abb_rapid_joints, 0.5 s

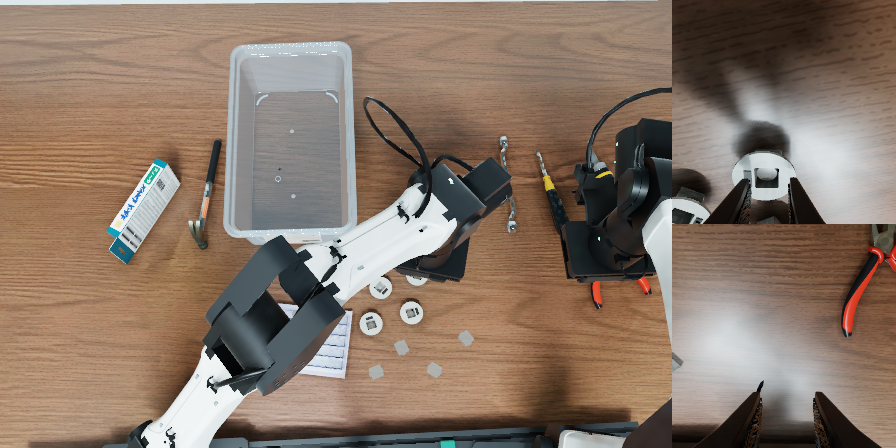R joints -9 86 68 -73 0 -12, 245 -290 142, -1 1 -100, 4 -100 -1, 26. L joints -54 134 106 -64 1 -39, 277 -92 37, -2 1 -100, -21 -98 -1, 19. Camera 24 4 926, 34 3 -94, 0 -100 -3
T_ROB_R: MoveAbsJ [-8.8,86.3,67.7,-72.6,0.1,-11.6], vmax, fine, tool0;
T_ROB_R: g_MoveTo 25.8;
T_ROB_L: MoveAbsJ [-53.8,133.7,105.9,-64.4,0.6,-38.5], vmax, fine, tool0;
T_ROB_L: g_MoveTo 18.9;

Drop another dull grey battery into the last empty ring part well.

T_ROB_R: g_MoveTo 25.4;
T_ROB_L: MoveAbsJ [-49.5,109.4,77.2,-58.3,0.0,-6.8], vmax, fine, tool0;
T_ROB_L: g_MoveTo 20.0;
